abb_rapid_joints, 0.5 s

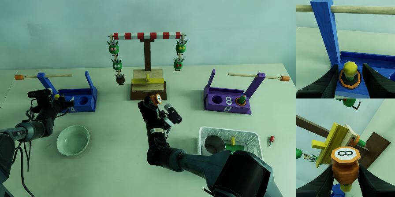R joints 55 116 -58 61 -54 29, 410 -14 158, 98 11 -19, -11 -50 -86, 40. L joints 10 114 -49 0 -31 -1, 483 385 90, 87 16 -47, 18 -98 1, 44. Camera 16 -12 766, 56 1 -83, 0 -100 -2
T_ROB_R: MoveAbsJ [54.5,116.2,-57.9,60.9,-54.4,28.6], vmax, fine, tool0;
T_ROB_R: g_MoveTo 39.8;
T_ROB_L: MoveAbsJ [10.5,113.6,-49.2,0.0,-31.0,-0.5], vmax, fine, tool0;
T_ROB_L: g_MoveTo 43.7;

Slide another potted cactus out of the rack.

T_ROB_R: MoveAbsJ [52.0,110.1,-52.6,55.3,-51.1,50.9], vmax, fine, tool0;
T_ROB_R: g_MoveTo 33.5;
T_ROB_L: g_MoveTo 44.1;
